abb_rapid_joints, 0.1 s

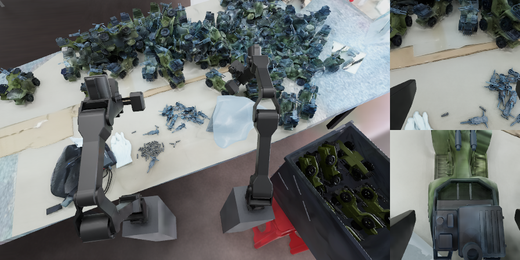R joints -8 141 130 -58 -23 -46, 560 -245 85, 38 34 -86, 66 -75 -1, 86. L joints 1 70 74 -44 1 0, 353 234 298, 78 0 -62, 1 -100 0, 86. Camera -137 2 882, 49 -3 -87, -10 -99 -2
T_ROB_R: MoveAbsJ [-8.3,141.0,129.6,-58.1,-23.2,-45.6], vmax, fine, tool0;
T_ROB_R: g_MoveTo 86.0;
T_ROB_L: MoveAbsJ [0.9,69.6,74.4,-43.5,0.5,0.3], vmax, fine, tool0;
T_ROB_L: g_MoveTo 86.0;

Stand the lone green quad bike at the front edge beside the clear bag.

T_ROB_R: g_MoveTo 80.4;
